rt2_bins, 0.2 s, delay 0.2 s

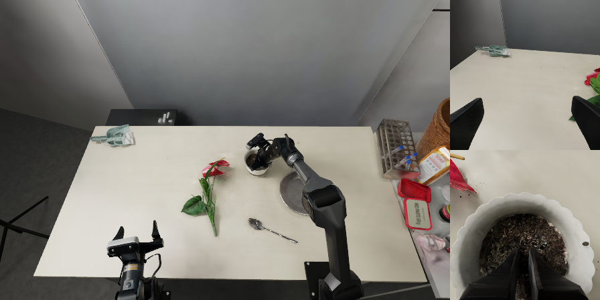R 494 -92 70, 28 28 -92, 69 -72 -1, 10. L 174 327 179, 95 17 -27, 18 -98 2, 100. Camera -83 31 1001, 56 2 -83, 1 -100 -2

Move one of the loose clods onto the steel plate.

0 128 128 128 128 129 128 229 128 128 128 128 128 128 0
